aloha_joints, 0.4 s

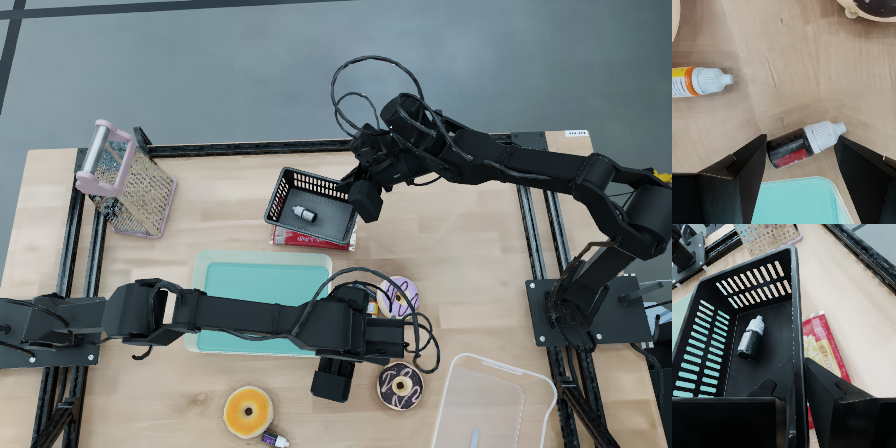R joints -37 98 63 -9 -29 3, 214 -55 143, 1 79 -61, 87 -31 -38, 6. L joints -5 144 126 -67 -2 10, -49 -46 28, 3 -10 -99, -96 27 -6, 42. Camera -162 -29 949, 35 -1 -94, -4 -100 0
[-0.096, 2.505, 2.204, -1.162, -0.040, 0.168, 0.53, -0.641, 1.708, 1.093, -0.150, -0.499, 0.059, 0.07]

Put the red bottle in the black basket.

[-0.053, 2.332, 2.135, -1.186, -0.052, 0.094, 0.00, -0.641, 1.708, 1.093, -0.150, -0.499, 0.059, 0.00]
